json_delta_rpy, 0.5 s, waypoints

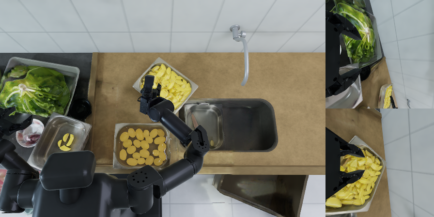R 568 -246 330, 69 -12 -72, -16 -99 1, 51. L 385 435 419, 76 -32 -57, -41 -91 -4, 103. Camera 89 -307 1548, 26 0 -96, 0 -100 0

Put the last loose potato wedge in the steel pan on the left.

{"right": {"position": {"x": 0.4, "y": 1.8, "z": -53.1}, "rotation": {"roll": 0.2, "pitch": -0.3, "yaw": -2.6}, "grip": 0.48}}
